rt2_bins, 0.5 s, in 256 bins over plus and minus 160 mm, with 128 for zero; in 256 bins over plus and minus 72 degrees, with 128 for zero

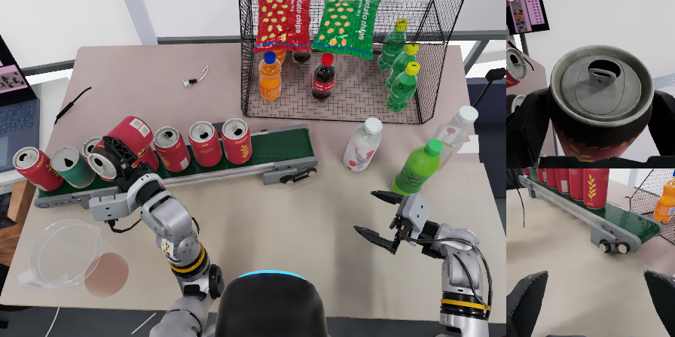R 293 -196 148, 47 85 -25, 88 -48 1, 81. L 319 279 315, 66 75 2, 20 -19 96, 67. Camera 10 -6 853, 47 6 -88, 4 -100 -4

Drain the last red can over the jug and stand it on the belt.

0 128 128 128 128 128 128 0 187 39 130 157 162 106 99
